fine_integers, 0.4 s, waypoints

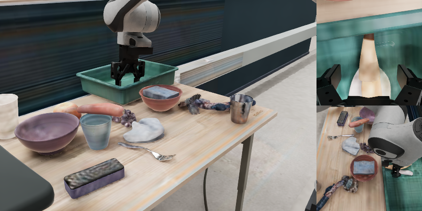R 748 -137 45, 0 13 -99, 18 98 13, 72. Camera 23 597 409, 57 -72 -40, -79 -62 0
74837,-13748,4540,-2791,-31143,-1999,7154

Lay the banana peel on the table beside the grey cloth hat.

75001,-13621,2932,-2667,-31349,-2048,7166
